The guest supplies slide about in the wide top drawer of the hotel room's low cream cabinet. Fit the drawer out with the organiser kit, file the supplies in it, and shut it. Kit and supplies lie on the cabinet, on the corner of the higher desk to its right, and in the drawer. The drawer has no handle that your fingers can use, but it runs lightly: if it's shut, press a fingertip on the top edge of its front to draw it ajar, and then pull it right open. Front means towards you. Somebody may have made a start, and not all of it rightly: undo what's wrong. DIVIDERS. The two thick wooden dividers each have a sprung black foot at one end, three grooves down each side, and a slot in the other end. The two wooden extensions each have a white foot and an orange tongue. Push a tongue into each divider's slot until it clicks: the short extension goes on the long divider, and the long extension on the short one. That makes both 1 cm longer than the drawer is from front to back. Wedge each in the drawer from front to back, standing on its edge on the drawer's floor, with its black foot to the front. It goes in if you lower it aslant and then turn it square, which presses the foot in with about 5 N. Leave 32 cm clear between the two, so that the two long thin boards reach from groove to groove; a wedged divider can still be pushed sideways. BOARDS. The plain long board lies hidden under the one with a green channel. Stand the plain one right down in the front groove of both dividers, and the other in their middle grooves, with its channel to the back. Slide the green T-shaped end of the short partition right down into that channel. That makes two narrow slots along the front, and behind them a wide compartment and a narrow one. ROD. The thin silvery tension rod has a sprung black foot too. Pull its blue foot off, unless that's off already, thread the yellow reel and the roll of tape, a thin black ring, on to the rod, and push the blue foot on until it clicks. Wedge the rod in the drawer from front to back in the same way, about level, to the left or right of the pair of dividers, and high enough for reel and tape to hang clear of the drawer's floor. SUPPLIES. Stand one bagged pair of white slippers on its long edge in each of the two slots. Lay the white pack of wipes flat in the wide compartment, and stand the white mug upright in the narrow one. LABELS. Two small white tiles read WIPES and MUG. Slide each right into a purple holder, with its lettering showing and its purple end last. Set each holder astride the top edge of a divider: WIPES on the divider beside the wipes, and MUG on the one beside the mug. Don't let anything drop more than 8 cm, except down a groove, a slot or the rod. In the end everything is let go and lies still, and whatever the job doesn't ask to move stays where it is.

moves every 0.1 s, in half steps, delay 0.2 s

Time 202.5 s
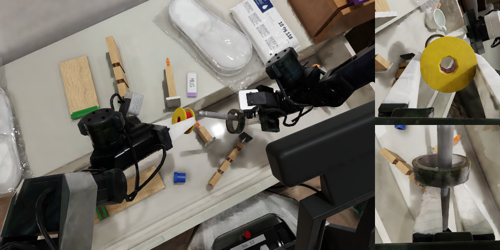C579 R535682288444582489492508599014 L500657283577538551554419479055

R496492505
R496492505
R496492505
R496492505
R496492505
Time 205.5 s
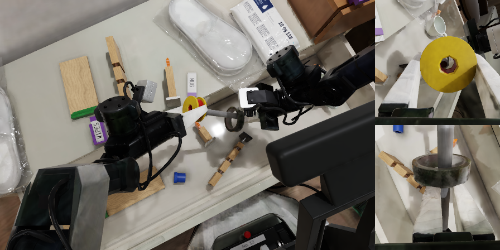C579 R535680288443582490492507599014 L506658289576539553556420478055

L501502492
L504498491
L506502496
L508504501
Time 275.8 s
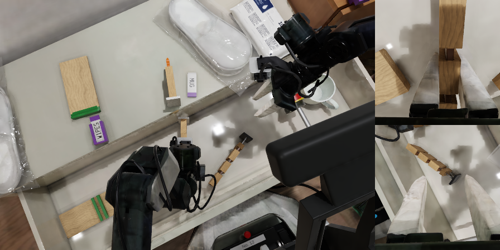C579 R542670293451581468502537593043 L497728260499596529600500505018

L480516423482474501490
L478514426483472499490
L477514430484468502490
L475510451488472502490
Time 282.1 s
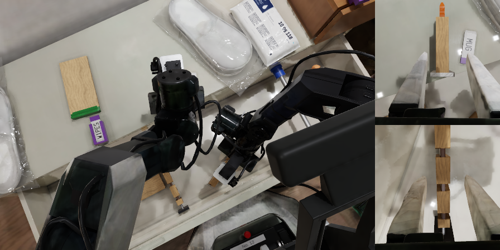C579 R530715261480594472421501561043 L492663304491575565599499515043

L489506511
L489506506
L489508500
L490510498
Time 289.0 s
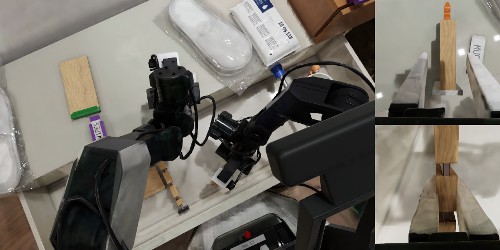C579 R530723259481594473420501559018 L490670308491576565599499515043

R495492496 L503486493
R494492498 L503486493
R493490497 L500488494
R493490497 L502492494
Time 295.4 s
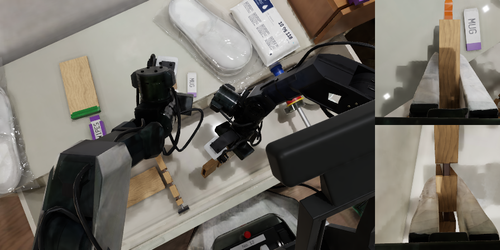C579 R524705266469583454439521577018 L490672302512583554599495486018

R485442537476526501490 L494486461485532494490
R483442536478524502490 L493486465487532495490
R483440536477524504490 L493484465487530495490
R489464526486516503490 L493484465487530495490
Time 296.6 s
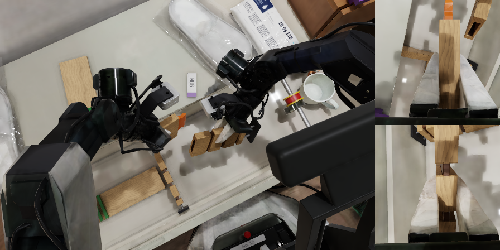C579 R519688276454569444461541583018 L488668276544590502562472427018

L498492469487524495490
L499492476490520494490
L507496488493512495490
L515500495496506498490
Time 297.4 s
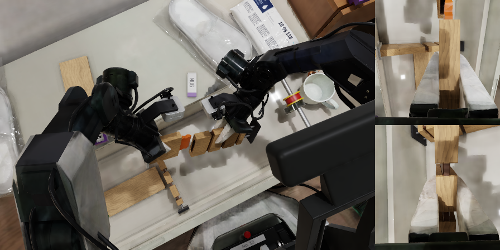C579 R519687276453569444461541582018 L489668269546587483543461419018

L512498498
L505496498
L503496497
L503494497
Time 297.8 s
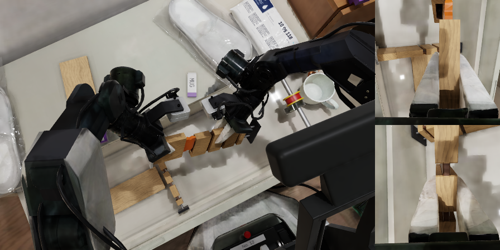C579 R519687276453569444461541582018 L491669268546587480541459418018

L503494497
L503494497
L503494497
L503494497
L503494499
L503494499
L503494497
L503494497
L503494497
L503494499
L503494497
L503494499
L503494499
L503494499
L503494499
L503496499
L503494499
L503494499
L503494499
L503496499
L503494499
L492520494497500501490
L481546488494500504490
L483540489494500504490
L497520492
L504502500
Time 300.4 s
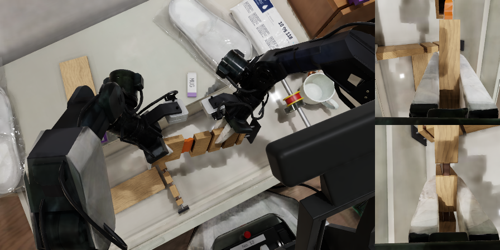C579 R519688276453569444461541582018 L489675266544587477541458419018

L511500505
L519502506
L523504507
L525506508
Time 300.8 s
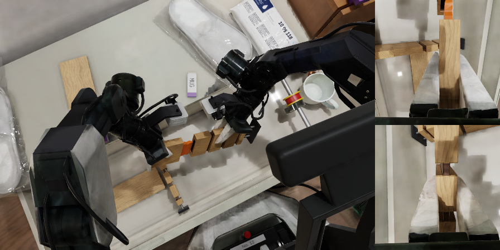C579 R519688276453569444461541582018 L491675267544587477541458419018

R498498499 L527508509
R494494500501500503490 L533506509502502496490
R489492500 L537502511502502494490
R487490499500500504490 L537500511503500493490
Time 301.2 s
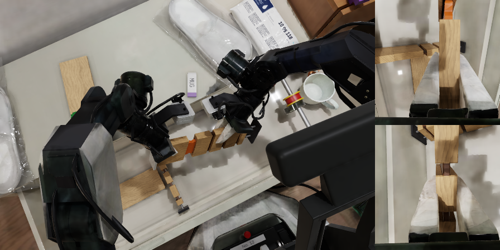C579 R520688276454569444461542582018 L493678268542588477542458419018

R488490502 L529498508500500494490
R484488502501500507490 L525496508503500493490
R478484500503500510490 L527494509504502491490
R477484497503498510490 L527492507504502491490
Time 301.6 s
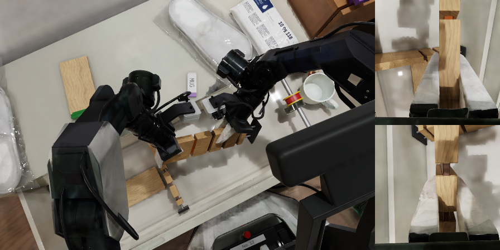C579 R519687276453568444461541582018 L496678269543587477541458419018

R479482498501498509490 L524492505501500492490
R475480498502500512490 L527492507503500493490
R475482498502500512490 L527492507504502491490
R476482496503498510490 L528492505504502491490
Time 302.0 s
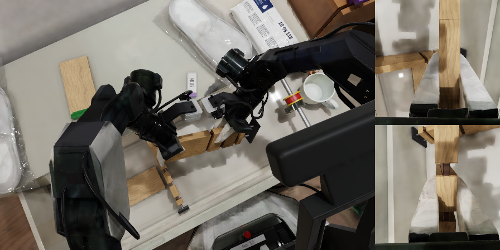C579 R519687276452568444461541582018 L497678270544587478541459419018

R477480497501498509490 L528492505502500490490
R477480497501500509490 L528492505502500490490
R476480495503500510490 L528492505502502490490
R478480495503500510490 L528492505502502490490
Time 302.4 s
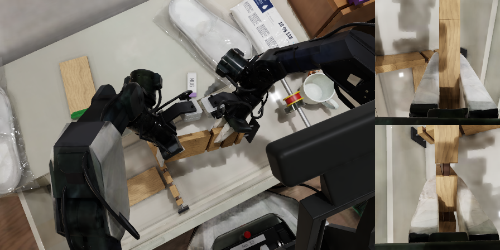C579 R519687276453568444461541582018 L497679270543587478541459419018

R477480497503498510490 L528492505502502490490
R477480497503498510490 L528490505504500491490
R477480497501498509490 L528490505504500491490
R476480495501500509490 L528492505502502490490
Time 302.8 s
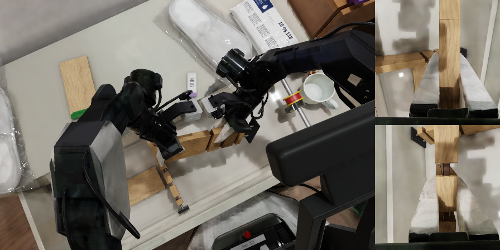C579 R519687276452568444461541583018 L497679270543587478541459419018

R476480495501500509490 L526492504502502490490
R478482495501498509490 L528492505502502490490
R478480495503498510490 L528492505502500490490
R476480495502500512490 L528492505502500490490
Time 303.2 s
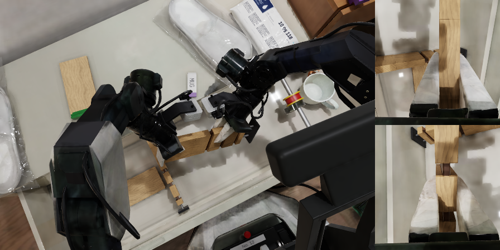C579 R519687276452568444461541582018 L497679270544587478541459419018

R478482495501500509490 L527492502504502491490
R478482495501498509490 L528492505504502491490
R477480497501498509490 L528492505502502490490
R477482497503498510490 L526492504502502490490
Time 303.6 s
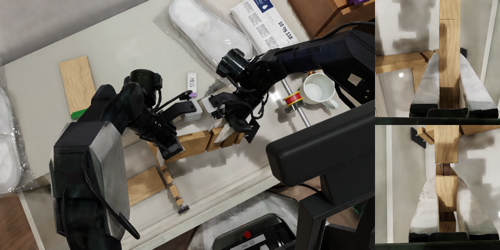C579 R519687276452568444461541582018 L497678270544587478541459419018

R484486498501500507490 L523494503500500494490
R488490497500500504490 L517494501
R492494499 L513494501502502496490
R496496498502498501490 L508496501
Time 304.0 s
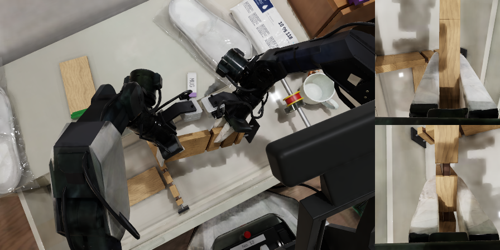C579 R519687276452568444461541582018 L497678270543587478542459419018

R500500500 L506496500501500498490
R502502501501500498490 L505496498500500500490
R504504500 L502498496
R504502500 L501496498
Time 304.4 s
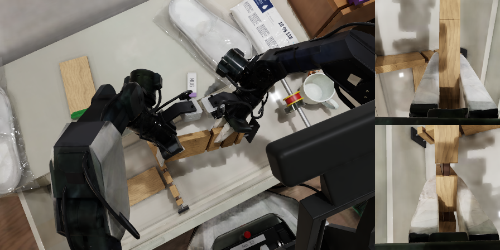C579 R519687276453568444461541582018 L497679270543587478541459419018

L503496499
L502496501
L503496499
L502496501
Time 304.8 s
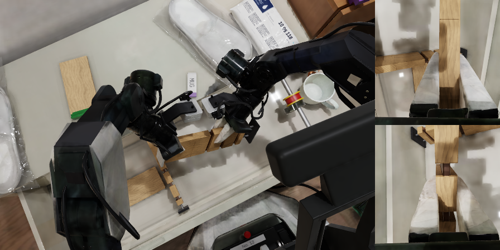C579 R519687276452568444461541582018 L497679269543587478541459419018

L503494499
L502494501
L502494501
L502496501
L502496501
L502494501
L500494500
L502496501
L502496501
L502496501
L500496500
L500496500
L500496500
L502496501
L502496501
L500496500
L500496500
L500496500
L502496501
L502496501
R514496503507512492490 L500496500500500500526
R529492508514522486490 L500496500498500499526
R534488506514522486490 L494468508498500499520
R529486503512522492490 L485444520
R521490502511518494490 L485440522
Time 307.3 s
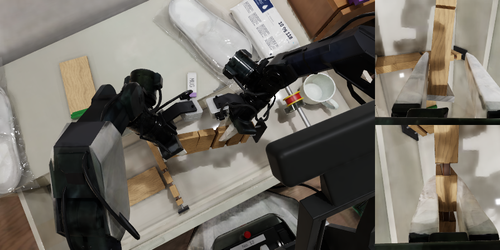C579 R524687278453576455474537589018 L497677270544587478541458419042

R527490502513520490490 L472474504
R531490504515526489490 L460504486
R528484501515522491490 L451530467498498504540
R522484500511518494490 L453540461504498506540
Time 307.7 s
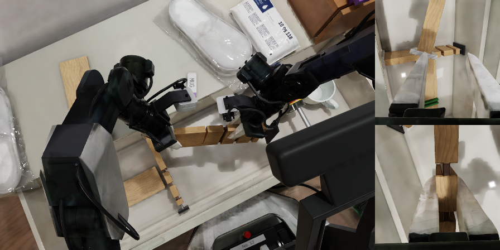C579 R530686280454584472493528596018 L492670271544587478540459418043

R519488501511516494490 L455540456504500506540
R520488504511518494490 L456540454504500506522
R519486501511518494490 L456544454504500506509
R517486501513516495490 L458544455504498506500
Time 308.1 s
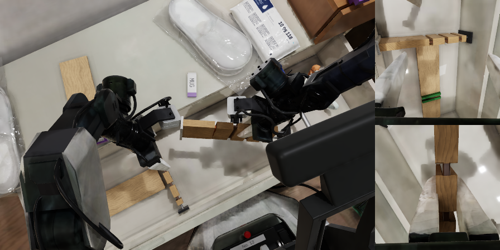C579 R535685280457589483506521598018 L484677265541589481541463417093

R517488501513516495490 L458542455506498507500
R518488503511518494490 L456542454506500507500
R518488503511518494490 L458542455504498506500
R516488504511518494490 L458544455504498506500
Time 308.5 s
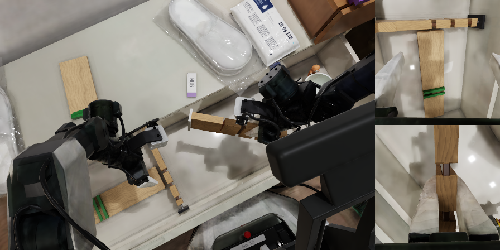C579 R541683281463593498521510597018 L474687256536592486543470414098

R516488502511516494490 L458544455505500504500
R516490502510516496490 L458542455505498504500
R507512503507512499490 L458544455504498506500
R502534501504506500490 L457548452504498506500
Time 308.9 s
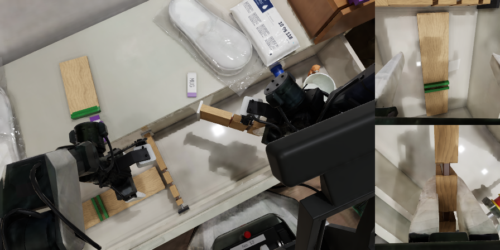C579 R546681282470595510534501594018 L466695249532594491544477413098

R502548501 L459546453502498505500
R505534498 L456546454502498505500
R501514498 L455546456505500504500
R493500501 L455546456505498504500
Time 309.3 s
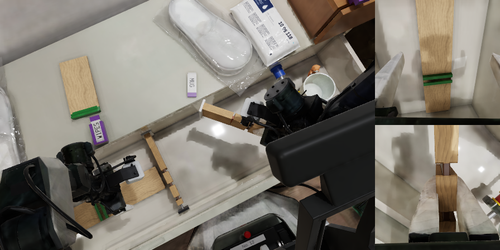C579 R547687283471595512537499593018 L458703242528596495544482412098

R492498503 L455546458504498506500
R492498503 L452544459506498507500
R493498501 L457540463507498505500
R492498503 L473528472
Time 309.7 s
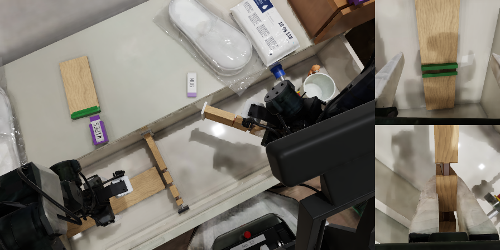C579 R548688282472595512537499593018 L447713235523597501544490411098

R493498501 L475522481503498503500
R493498501 L472520489505500504500
R493498501 L473520487503500503500
R493498501 L479518487503498503500
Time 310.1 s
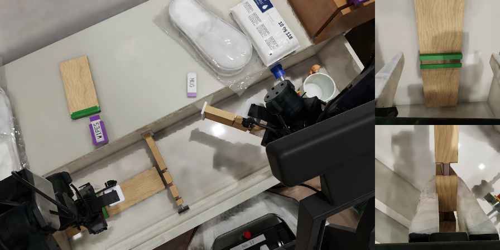C579 R548688282472595512537499593018 L441717231520598504545495411098

R493498501 L483514493
R494498500 L487510495504500502500
R496500500 L488510493
L487510495502500501500
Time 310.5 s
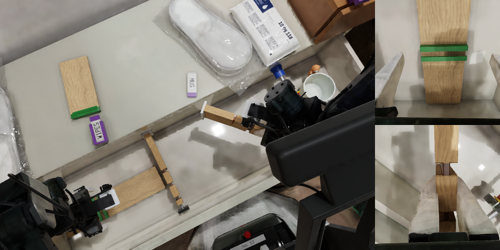C579 R547688283471595513537499593018 L438720230518598506545497411098

L487510495501500503500
L488508497
L493506497
L496504498
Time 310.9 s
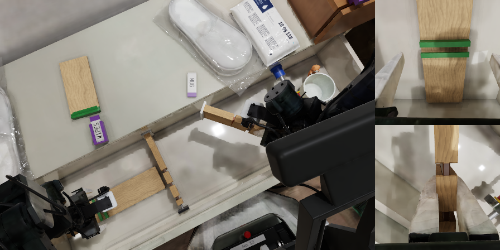C579 R547688282471595512537499593018 L436721229517598507545499411098

hold
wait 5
R499518502501502503490
R498536504
R504560500
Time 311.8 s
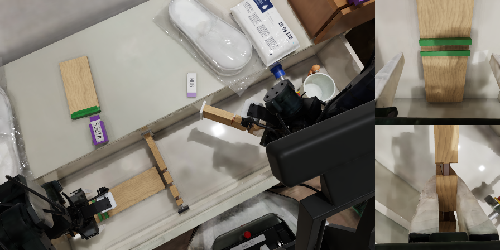C579 R546688283468594513538499593018 L435722229516598507545499411098

R509576493
R509564493
R509562495
R502562501
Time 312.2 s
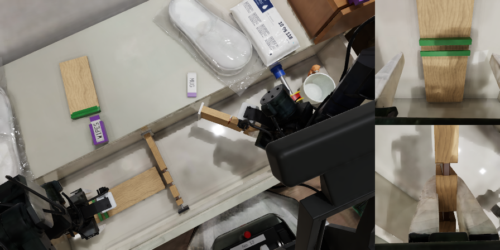C579 R547701283470594513538500593018 L435722229516598507545499411098

R503570499
R506572496
R506572496
R503570499498500499490
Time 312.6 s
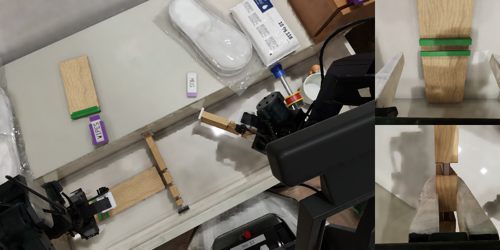C579 R547714283469594513538500593018 L435722229516598507545499411098

R505564498498504499490
R509558499499508497490
R523534503499520497490
R534514507501534498490
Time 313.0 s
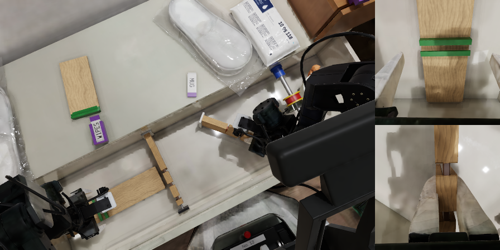C579 R548726282470594513540500592018 L435722229516598507545499411098

R548508509500538494490
R558512502496534490490
R564514485492530488490
R571518469489526485490
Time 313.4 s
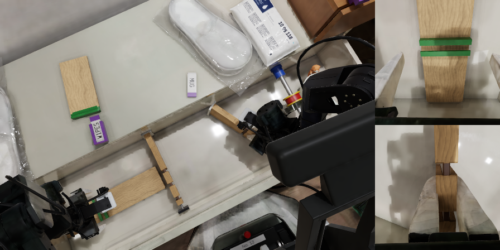C579 R552727286472594521560499580018 L435722229516598507545499411098

R574520461487526484490
R575520455487528484490
R573520459487530484490
R572520462487530484490
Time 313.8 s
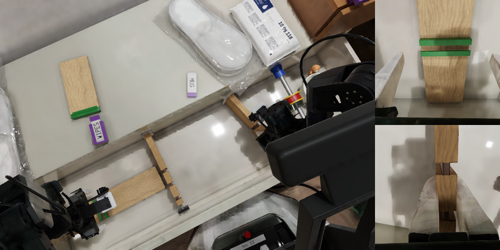C579 R561727288481594527579499561018 L435722229516598507545499411098

R555516477490524487490
R539512488493516491490
R533512483493508491490
R522508488497502492490
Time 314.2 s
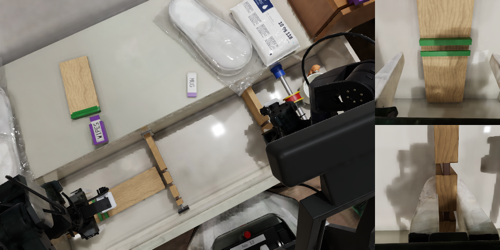C579 R566727289486594530589499545018 L435722229516598507545499411098

R515506491496500494490
R510506496498500495490
R510504496
R510504496498500495490
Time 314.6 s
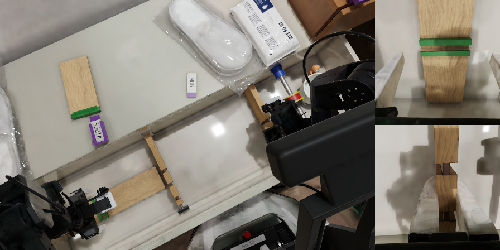C579 R566727292486594532591499542018 L435722229516598507545499411098

R508504497
R509504495
R509504493
R504502491499498497490
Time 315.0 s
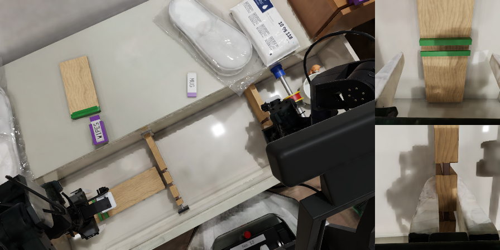C579 R566727292487594532591499542018 L435722229516598507545499411098

R499502487498496499490
R498502488
R498502488
R500502489
R500502489
R500502489
R500502489
R501502487
R500502489
R500502489
R500502489
R500502489
R500502489
R500502489
R500502489
R499502491
R501502492
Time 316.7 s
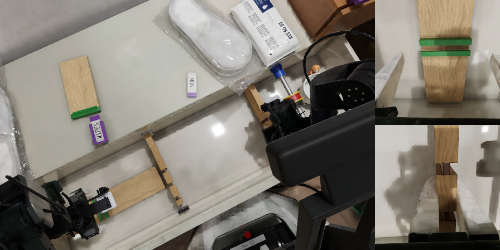C579 R566727292487594532590498543018 L435722229516598507545499411098

R501502492
R501502492
R501502492
R501502492
R501502492
R502502494
R504502495
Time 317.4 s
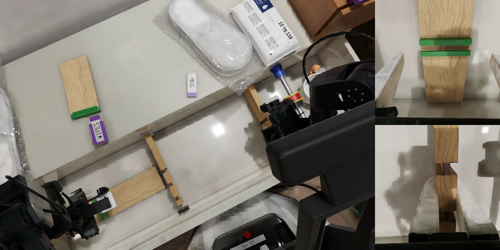C579 R565727291487594532590498543018 L435722229516598507545499411098

R504502495
R504502495
R502502496498498499490
R500502496497496501490
R497500497
R501500498500498500490
hold
R501502498
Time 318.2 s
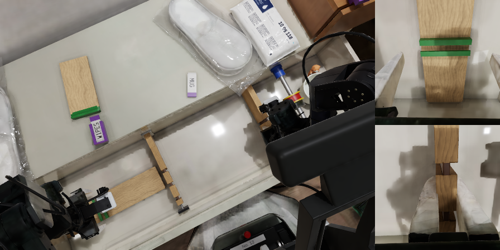C579 R565727291485594531590499544018 L435722229516598507545499411098

R506504496498500499490
R510506496497502497490
R510506496
R510506496
R510506496
R510506496
R510506496
R510506496
R509506495
R508504497
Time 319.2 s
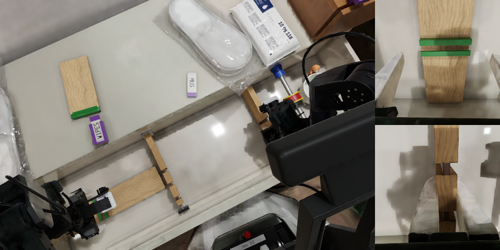C579 R565727291485594531590499544018 L435722229516598507545499411098

R507504499
R507504499
R507504499
R507504499
R507504499
R505502498499500497523
R506502496498500499523
R504502502500502500517
R492494514505502504500
